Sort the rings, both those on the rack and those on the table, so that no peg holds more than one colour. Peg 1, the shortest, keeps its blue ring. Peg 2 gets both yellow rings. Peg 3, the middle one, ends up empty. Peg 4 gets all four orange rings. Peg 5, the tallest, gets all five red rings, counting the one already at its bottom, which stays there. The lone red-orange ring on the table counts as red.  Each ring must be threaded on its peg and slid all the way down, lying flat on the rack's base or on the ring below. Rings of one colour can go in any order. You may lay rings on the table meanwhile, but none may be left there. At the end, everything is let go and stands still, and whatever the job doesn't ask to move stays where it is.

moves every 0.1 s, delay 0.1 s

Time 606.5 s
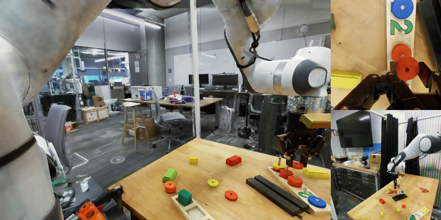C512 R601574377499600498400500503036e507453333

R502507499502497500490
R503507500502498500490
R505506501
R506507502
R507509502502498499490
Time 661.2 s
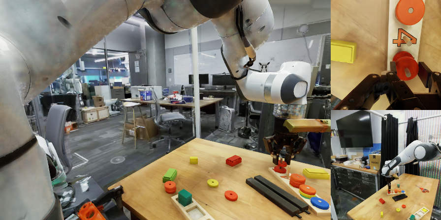C512 R602582396499600500400499499035e511465339

R502507501
R502508501
R502508501
R501506501500500499526
R500503500500500500526
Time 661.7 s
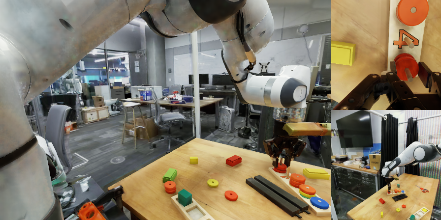C512 R603585396500600500400500499035e512466339

R500501500500501500526
R500500500500501500520
R500500500500501500512
hold
hold
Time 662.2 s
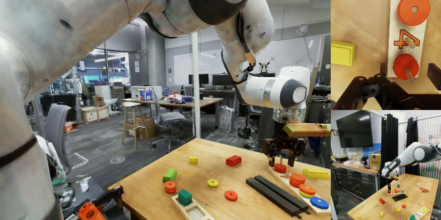C512 R603585396500600500400500499062e512466339

hold
R498491497
R496482494499501501500
R496478483
R495475472
R493480457
R489486446499500502500
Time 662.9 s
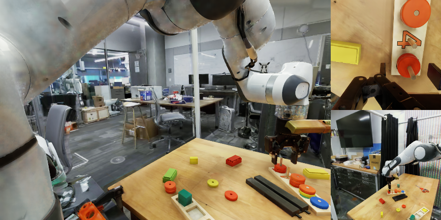C512 R605581393501600500400501500062e512464337

R487491444
R486494445
R485496450500500501500
R484496456
R485495468
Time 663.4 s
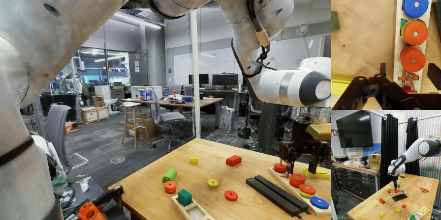C512 R605581375500600499400500501062e512458331

R485497474
R486498478
R487500479
R489499482
R490500486
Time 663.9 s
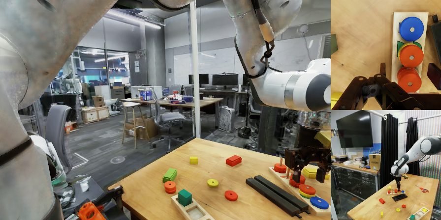C512 R604582368500600499400500501062e511456328

R490501490
R491502493
R491502494
R492504494
R493505494
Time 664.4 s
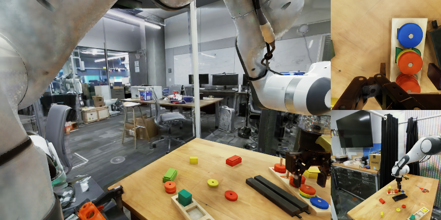C512 R603584367500600499400500501062e512456327

R494504495
R495503495
R496502495
R496501495
R496501495
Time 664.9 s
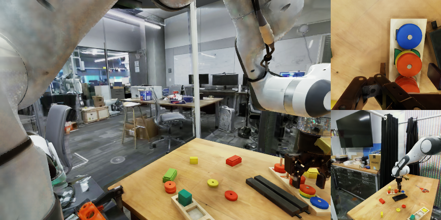C512 R603585367500600499400500501062e512456327

R496500495
R496499497
R497497498
R497496500
R498496501
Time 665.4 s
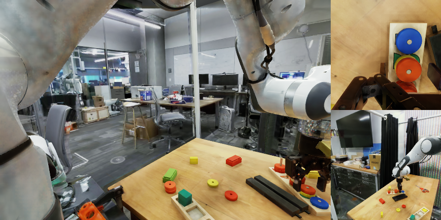C512 R603586365500600499400500500062e512456327

R498496501
R498497501
R498499501
hold
hold
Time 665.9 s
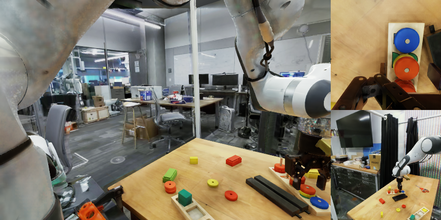C512 R602585365500600499400500500062e511455327

hold
R501500501500500500460
R501500501500500499460
R501500501500500499460
R501500501500500500460
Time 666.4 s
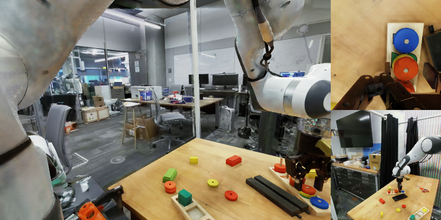C512 R602585365500600500400500500041e511455327

R500500501500500500460
R500501501500500500465
R500501501500500500465
R500501501500500500465
R496488500
R492476498499500502490
R494466502
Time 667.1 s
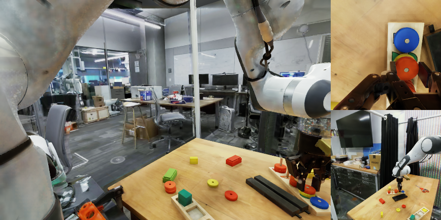C512 R602584365500600500400500500035e510454326

R495460506500500501490
R498465518
R499473527
R499487533
R502496535
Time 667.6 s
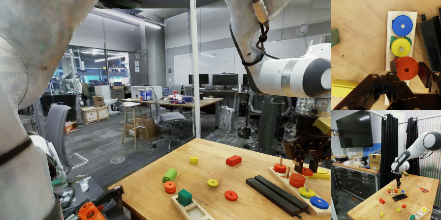C512 R601572372501600501400501498035e507449327

R505502532499503501490
R508505523499503501490
R509508519499503501490
R509509515499503501490
R509509514499503501490
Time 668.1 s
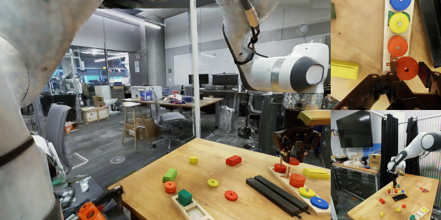C512 R601571381501600501400501498035e507451331

R508508513498503501490
R508509511498503501490
R508510509498503501490
R508511506498503501490
R507511503498502501490
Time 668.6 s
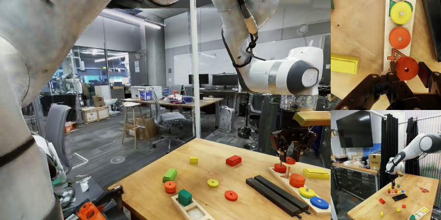C512 R601573385501600501400501498035e508453332

R507511502498502501490
R507509501498502501490
R507507501498502501490
R507505501498502501490
R507504501
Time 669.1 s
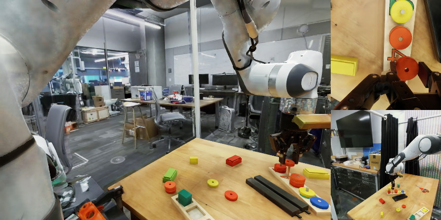C512 R601575385500600501400500498035e508455333

R507504501
R507504501
R506504501
R505503501
R504502500
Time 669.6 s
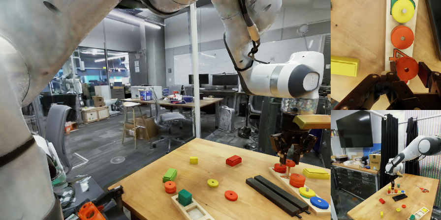C512 R602576386499600500400499500035e509456333

R502500499
hold
hold
R499499499
R498499499
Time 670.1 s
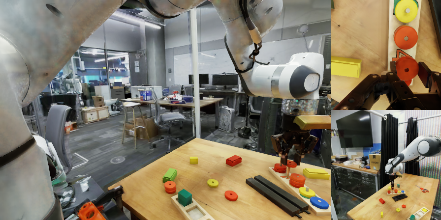C512 R603576386500600499400500500035e510458334

R498499499
R498499499
R498499499
R498499499
R498499499
R498499499
R498499499
R498499499
R498499499
R498499499
R498499499
R499501499
R500503499
R500503500
R501502500
R502502500
R502501500
R502501500
R502501500
R502501500
R502501500
R502501500
R502501500
R502501500
R502501500
R502501501
R502501501
R501501501
R501502501
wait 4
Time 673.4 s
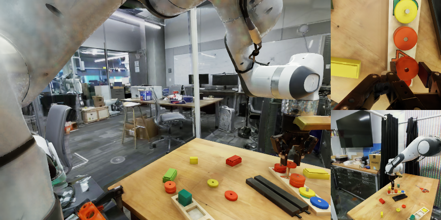C512 R603577386500600499400500500035e510458334

hold
R500502500
R500504500
R500504500
R500503500
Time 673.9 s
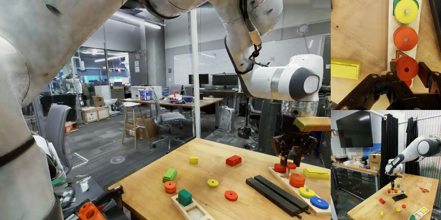C512 R603578386500600499400500500035e510458334

hold
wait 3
R501505501
R501511502
R501516502
R501518502
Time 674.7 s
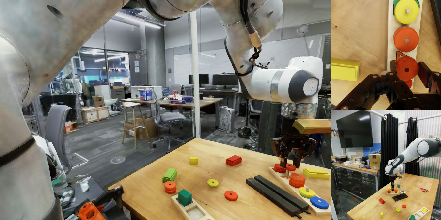C512 R602580386500600499400500500035e511459334

R502515502
R502512503
R503510503
R503509503
R503507503
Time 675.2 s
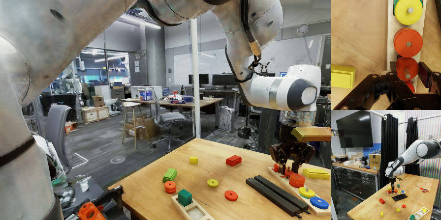C512 R602585386499600499400499500035e512462335

R504508503
R504508503
R503506503500501499526
R503503503500501499526
R502501503500501500526
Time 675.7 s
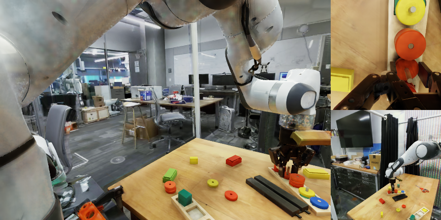C512 R602588386500600500400500500042e512463335

R502500502500501500520
R502499502500501500512
R502499502
R502499502
R502500502
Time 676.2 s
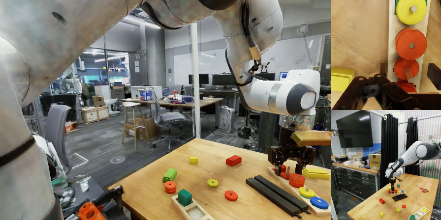C512 R602587386500600500400500500062e513463335

hold
hold
hold
hold
hold
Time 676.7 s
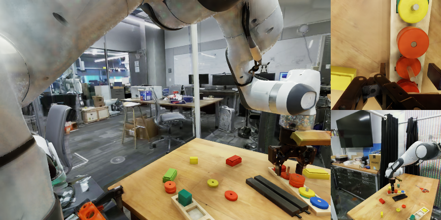C512 R603588386500600500400500501062e513463335

hold
hold
R498499500
R498499500
hold
hold
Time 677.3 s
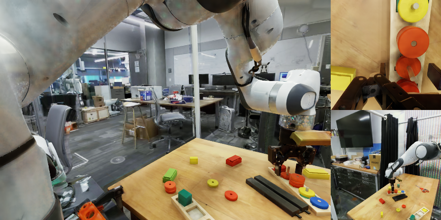C512 R602588387500600500400500501062e513463335

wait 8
R498490497
R496481496499500501500
R496474493
R497470490500499500500
R498475482
R496484476
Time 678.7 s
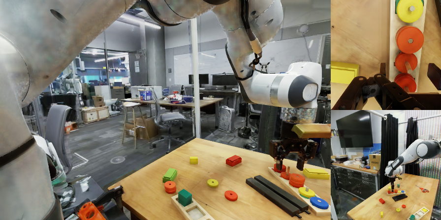C512 R604580386500600499400500501062e511460334

R493492478
R492499478
R492503481501497500500
R492504483501497500500
R494503487501497499500
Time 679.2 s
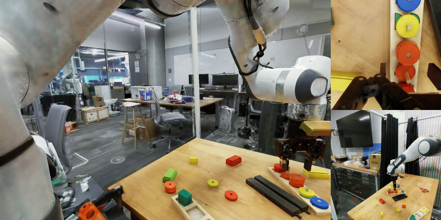C512 R603579379499600498400499502062e511458332

R495503490502497499500
R496504492502497499500
R497505493502497498500
R497506494502497498500
R497507496502497498500
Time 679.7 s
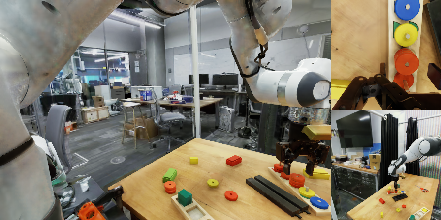C512 R603581377499600498400499502062e511457331

R498505496502497499500
R499504497502497499500
R500502497502497498500
R500502498502497498500
R499502498502497498500
R499502498502497499500
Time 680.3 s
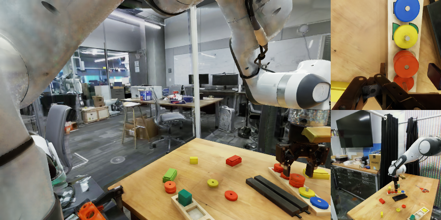C512 R603582376499600499400499501062e511457331

R498502498
R498500499
R498498500
R498497502
R498497502
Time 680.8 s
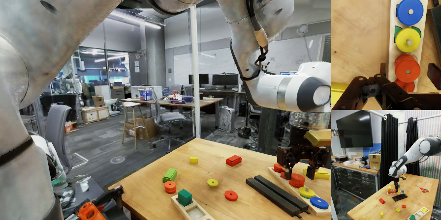C512 R603583375500600500400500499062e511457330

R499498502
hold
hold
hold
hold
R500501501500500500460
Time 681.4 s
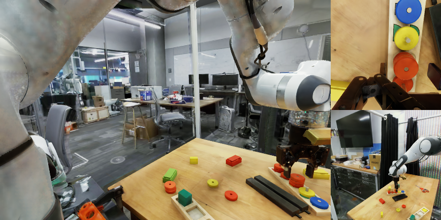C512 R602582376500600500400500499062e511456330

R500501501500500500460
R500501501500500500460
R500501501500500500460
R500501500500500500460
R500501500500500500465
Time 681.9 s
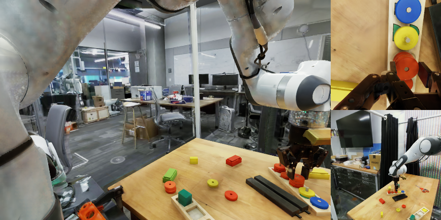C512 R602582376500600500400500499035e511456330

R500501500499500500465
R500501500499500500465
R496489499
R493477497499500502490
R494469501
R496462505499500501490
R498469514
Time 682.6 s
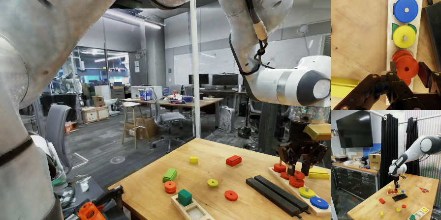C512 R602577376499600500400499499035e510454330

R499479519
R500489517
R502498517
R504503515499502500490
R506505514499503500490
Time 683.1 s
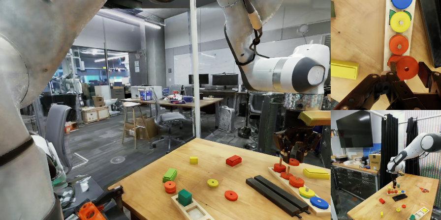C512 R600571382500600501400500497035e508452330

R507507513499503500490
R508509511499503500490
R508510509499503500490
R508510508499503500490
R509509506499503499490
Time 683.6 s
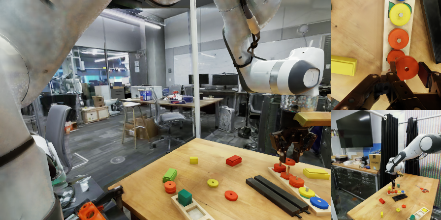C512 R600574384499600501400499497035e508454332

R509509506499503499490
R509507505
R509505505
R509504505
R509503505
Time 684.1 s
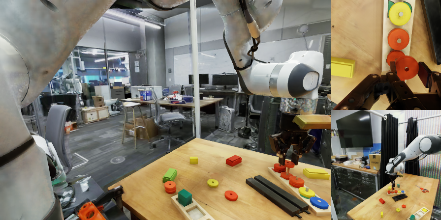C512 R600575384499600500400499497035e509455332

R510503505
R510503505
R508503504
R506503502
R504502499
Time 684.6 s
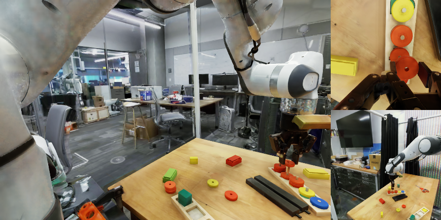C512 R601576386499600501400499500035e509456333

R503500497
R501499497
R500498497
R499498498
R498499498
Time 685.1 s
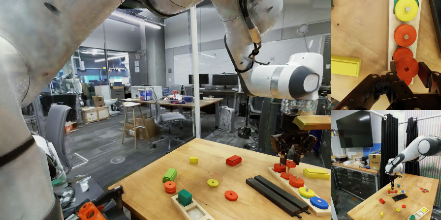C512 R603576386500600500400500500035e510457333

R498499498
R498499498
R498499499
R498499499
R498499499
R498499499
R498499499
R498499499
R498499499
R499499499
R499499499
R499500500
R500502500
R500502500
R500502500
R500502500
R500502500
R500502500
R500502500
R500502500
R500502500
R500502500
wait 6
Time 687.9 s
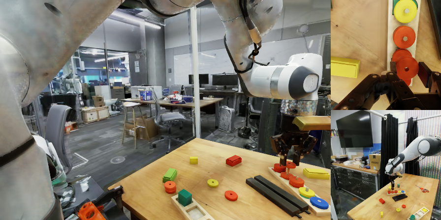C512 R602577386500600500400500500035e510457333

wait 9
R501503501
R501505501
R501505501
R501504501
R501502501
hold
hold
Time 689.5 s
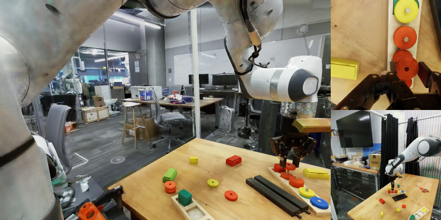C512 R602578386500600500400500500035e510458334

hold
R501505501
R502510502
R502511502
R502513502
R502512502
R501511502
R501508502
